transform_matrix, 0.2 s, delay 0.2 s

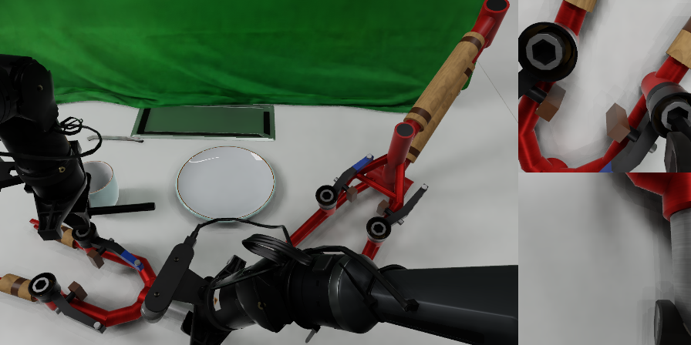R 227 110 13, 16 46 -87, 94 -34 0, 25. L 332 274 98, 1 0 -100, 99 14 1, 10. Camera 33 40 536, 67 -3 -75, 0 -100 3
right matrix: 0.292 0.942 0.164 0.227 0.823 -0.335 0.458 0.110 0.487 0.001 -0.874 0.013; gripper: 0.025
left matrix: -0.144 0.989 0.015 0.332 0.990 0.144 0.001 0.274 -0.001 0.015 -1.000 0.098; gripper: 0.010

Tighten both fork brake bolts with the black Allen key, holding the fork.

right matrix: 0.296 0.942 0.156 0.226 0.828 -0.335 0.449 0.109 0.476 -0.004 -0.880 0.008; gripper: 0.017
left matrix: -0.141 0.990 0.015 0.335 0.990 0.141 0.006 0.275 0.004 0.016 -1.000 0.098; gripper: 0.000
